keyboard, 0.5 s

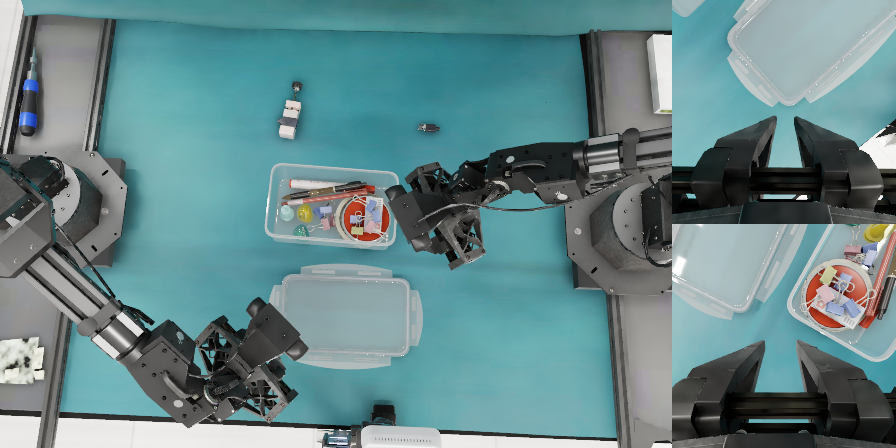R 123 881 201, -38 91 -18, -41 1 91, 30. L -104 889 23, 28 91 30, 71 1 -71, 17. Camera 969, 0 97 24, 100 0 0

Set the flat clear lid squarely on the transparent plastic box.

R> d3 r4 s27 i1 q15 l1 x12 L> x1
